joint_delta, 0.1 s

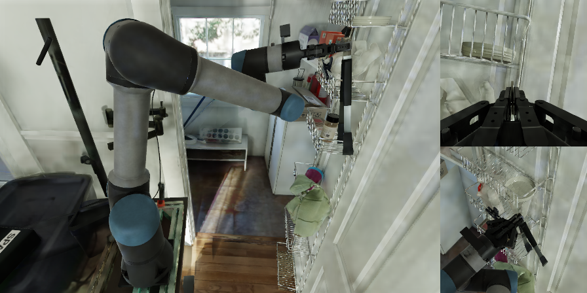R joints -154 -76 100 -221 -133 -21, 557 230 576, 93 -31 21, -35 -93 14, 5. Camera 196 -374 659, 5 84 -54, 100 -6 0

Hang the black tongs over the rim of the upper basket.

R494497510537500528495
